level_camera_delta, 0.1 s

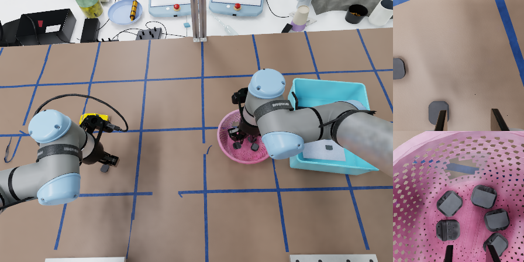R 134 740 308, 0 100 0, 98 0 19, 34. L -330 737 236, 3 100 7, 95 -1 -32, 42. Camera 806, -4 91 42, 100 5 0

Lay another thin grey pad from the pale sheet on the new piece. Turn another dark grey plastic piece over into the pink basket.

R520483499500505500501 L487512498495499502500
